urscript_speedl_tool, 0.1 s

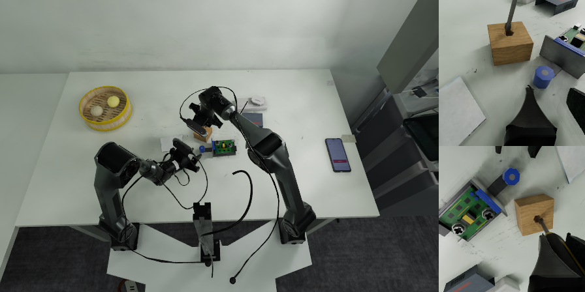R -51 851 595, -14 97 22, -83 -23 51, 23. L -89 941 499, 54 52 67, 78 0 -63, 41. Camera 972, 1 87 50, 100 -1 0

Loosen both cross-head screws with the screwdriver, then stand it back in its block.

speedl(in_tool([0.004, 0.003, 0.034, 0.02, 0.00, 0.00]), a=5) # right
rq_move(255) # right
speedl(in_tool([0.000, 0.000, 0.000, 0.00, 0.00, 0.00]), a=5) # left
rq_move(147) # left
